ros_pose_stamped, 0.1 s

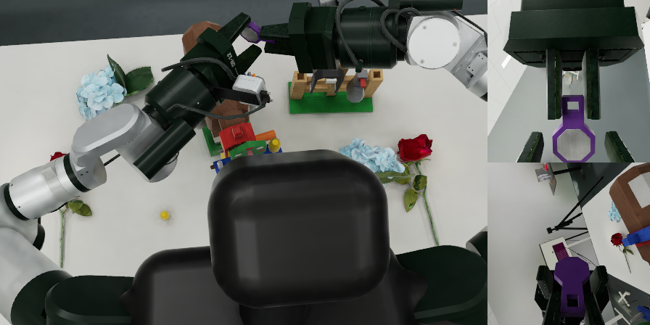R 409 -44 482, 23 92 -32, -33 -24 -91, 19. L 425 -7 466, 67 -74 -5, -33 -24 -91, 58. Camera 60 26 1192, 22 -2 -98, -8 -100 0
right_pose: {position: {x: 0.4089, y: -0.0441, z: 0.4816}, orientation: {x: -0.787, y: 0.206, z: 0.007, w: 0.581}}
right_gripper: {position: 0.0194}
left_pose: {position: {x: 0.4252, y: -0.0074, z: 0.4656}, orientation: {x: -0.397, y: 0.605, z: -0.682, w: 0.110}}
left_gripper: {position: 0.0580}

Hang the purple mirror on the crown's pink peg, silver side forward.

right_pose: {position: {x: 0.4090, y: -0.0440, z: 0.4818}, orientation: {x: -0.787, y: 0.206, z: 0.007, w: 0.581}}
right_gripper: {position: 0.0000}
left_pose: {position: {x: 0.4223, y: -0.0050, z: 0.4663}, orientation: {x: -0.397, y: 0.605, z: -0.682, w: 0.110}}
left_gripper: {position: 0.0579}
